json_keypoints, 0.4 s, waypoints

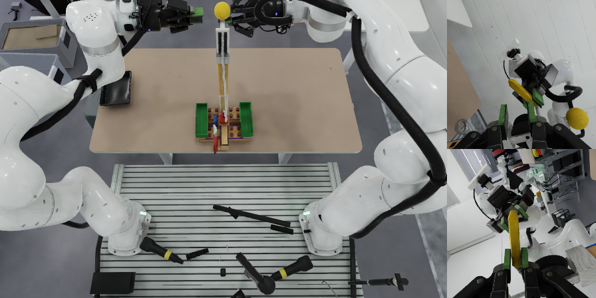R 450 5 522, -13 99 -6, -33 -10 -94, 13. L 472 74 508, 15 -99 -9, -31 -13 94, 26. Camera -192 -1 1043, 41 1 -91, 0 -100 -1
{"right": {"points": [464.8, -113.4, 529.3, 455.0, 7.0, 537.4, 444.2, 3.8, 506.9]}, "left": {"points": [454.8, 192.5, 519.1, 465.4, 71.2, 530.0, 479.6, 77.3, 486.6]}}

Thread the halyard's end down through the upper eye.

{"right": {"points": [461.8, -114.9, 514.0, 459.7, 5.4, 509.6, 447.9, 2.9, 493.5]}, "left": {"points": [452.1, 186.7, 496.2, 454.5, 64.5, 494.4, 479.6, 74.2, 457.2]}}
